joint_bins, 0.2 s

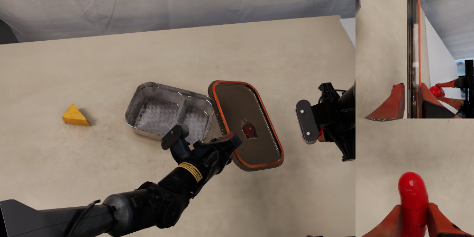R joints -15 85 -51 1 53 -109, 253 -383 130, 15 -5 -99, 99 -1 15, 25. L joints -70 110 -59 -36 -31 -48, 245 -166 156, 60 -72 -34, -4 -46 89, 14. Camera -14 -24 717, 50 -6 -86, -13 -99 0

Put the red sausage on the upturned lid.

123 130 125 128 129 128 0 122 136 124 132 127 115 0
